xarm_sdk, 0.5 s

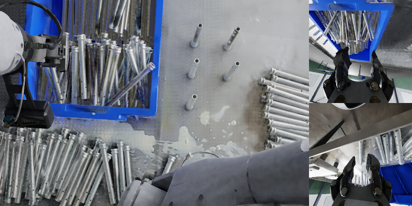R 220 -17 33, 12 -3 -99, 32 95 1, 33. L 435 200 225, 22 -13 -97, -3 99 -14, 60. Camera 248 -5 968, 16 1 -99, 9 -100 0
right.set_servo_cartesian([220.0, -16.7, 32.6, 179.6, 7.2, 161.4])
right.set_gripper_position(235)
left.set_servo_cartesian([435.4, 200.2, 225.4, -171.8, 12.1, -176.7])
left.set_gripper_position(421)

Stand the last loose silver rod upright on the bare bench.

right.set_servo_cartesian([220.3, -16.7, 20.8, 179.6, 7.2, 160.3])
right.set_gripper_position(241)
left.set_servo_cartesian([435.3, 200.2, 225.5, -171.8, 12.1, -176.7])
